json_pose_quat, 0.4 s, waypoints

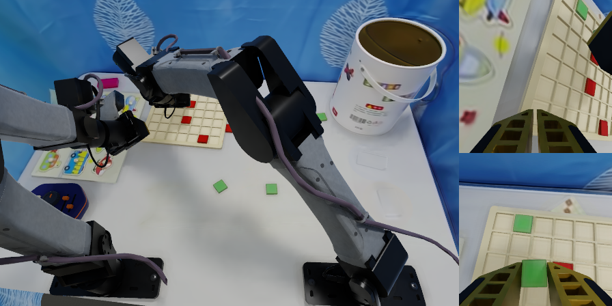R 438 158 40, 66 1 -76, 2 -100 1, 23. L 328 232 20, 58 -33 -74, 20 -83 52, 2. Camera -79 -21 555, 55 5 -84, 4 -100 -4
{"right": {"position": [0.438, 0.158, 0.040], "rotation": [0.001, 0.937, 0.012, 0.350], "gripper": 0.023}, "left": {"position": [0.328, 0.232, 0.020], "rotation": [0.233, 0.917, 0.177, 0.273], "gripper": 0.002}}

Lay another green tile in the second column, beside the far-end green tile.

{"right": {"position": [0.462, 0.172, 0.040], "rotation": [0.006, 0.936, -0.010, 0.352], "gripper": 0.017}, "left": {"position": [0.325, 0.233, 0.017], "rotation": [0.227, 0.920, 0.179, 0.266]}}
